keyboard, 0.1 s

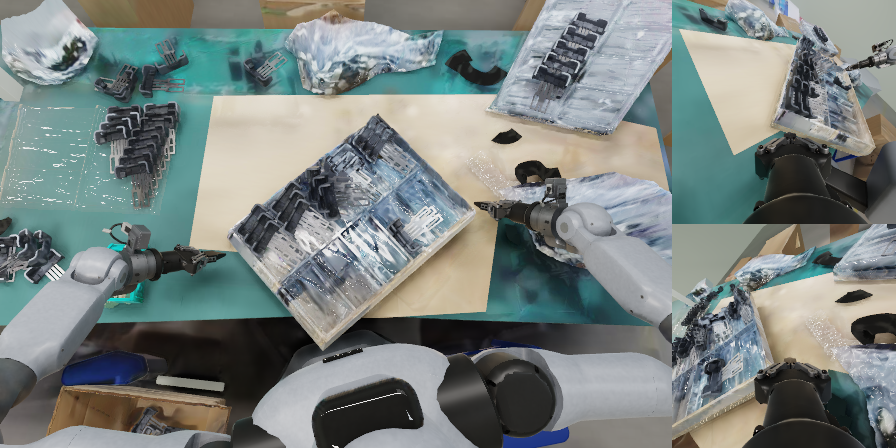R 370 1098 394, -48 76 44, 87 40 28, 0. L -282 1085 252, 66 70 27, 70 -44 -56, 0. Camera 1148, 0 96 29, 100 0 0

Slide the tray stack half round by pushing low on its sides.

R> d2 f4 s18 k2 e6 l2 L> a1 f3 w18 i2 e3
